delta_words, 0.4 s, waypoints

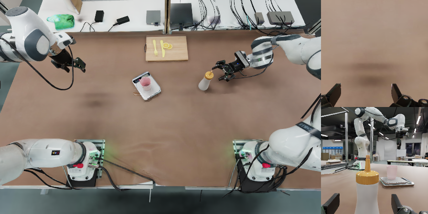R 344 803 509, -92 -3 -38, -38 -2 92, 85. L -489 675 455, 0 100 0, 100 0 0, 84. Camera 929, -2 94 33, 100 2 0

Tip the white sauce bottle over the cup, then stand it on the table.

R right 19 up 3 away 9 tipnear 1 close 1 L right 0 open 1
